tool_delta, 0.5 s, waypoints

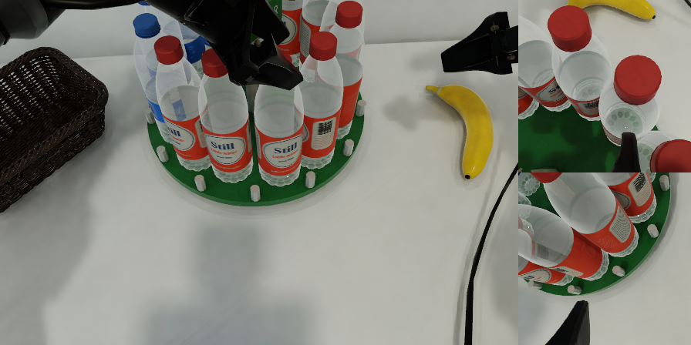R 231 336 359, -53 73 43, 83 34 44, 100. L 12 317 350, 66 74 12, 16 3 -99, 61. Camera 587, -3 84 54, 100 4 0

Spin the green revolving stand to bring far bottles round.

R500500500501499499500 L501447482522509480524
